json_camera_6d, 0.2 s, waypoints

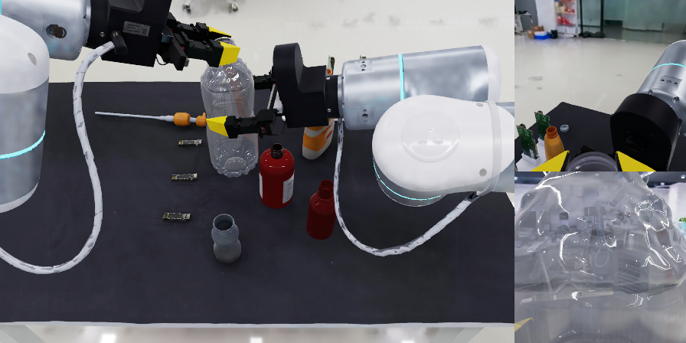R -54 -102 633, -96 3 29, 18 -73 66, 84. L -45 -170 555, 83 -1 56, 41 68 -61, 28. Camera 689, -2 -67 -75
{"right": {"position": [-0.054, -0.102, 0.633], "rotation": [-0.234, -0.681, -0.693, 0.178, -0.731, 0.659], "gripper": 0.084}, "left": {"position": [-0.045, -0.170, 0.555], "rotation": [0.371, -0.737, -0.565, 0.415, 0.676, -0.609], "gripper": 0.028}}

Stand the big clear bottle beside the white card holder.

{"right": {"position": [-0.054, -0.102, 0.633], "rotation": [-0.234, -0.681, -0.694, 0.178, -0.731, 0.658], "gripper": 0.085}, "left": {"position": [-0.045, -0.172, 0.554], "rotation": [0.370, -0.737, -0.566, 0.417, 0.676, -0.608], "gripper": 0.000}}
